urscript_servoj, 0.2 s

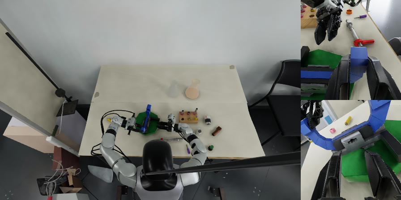R joints -50 -39 48 36 68 9 59, 331 -19 62, 24 97 -10, 84 -26 -47, 28. L joints -75 56 -92 40 -82 -30 -82, 285 83 104, -25 -91 -34, -96 26 0, 18. Camera -96 17 1053, 53 1 -85, -3 -100 -3
servoj([-0.8712, -0.6782, 0.8323, 0.6266, 1.1903, 0.1521, 1.0373]) # right
rq_move(169) # right
servoj([-1.3165, 0.9732, -1.6122, 0.7064, -1.4368, -0.5304, -1.4275]) # left
rq_move(201) # left

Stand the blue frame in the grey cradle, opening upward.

rq_move(168) # right
servoj([-1.3164, 0.9714, -1.6121, 0.7092, -1.4367, -0.5324, -1.4292]) # left
rq_move(255) # left
